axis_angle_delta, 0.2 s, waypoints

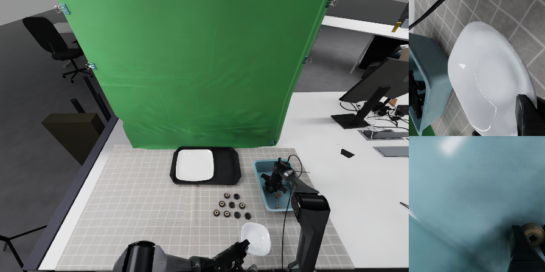R 399 -328 17, -2 0 -100, -70 -71 1, 21. L 106 -123 83, 40 -63 -66, -37 55 -75, 3. Camera -48 33 923, 69 1 -72, 0 -100 -2

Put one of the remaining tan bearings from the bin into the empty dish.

right position: 0.0 0.0 2.0; rotation: -0.09 0.66 0.75 0.5; gripper: 0.7
left position: 0.0 0.1 0.1; rotation: -0.70 0.43 0.57 0.2; gripper: 0.0
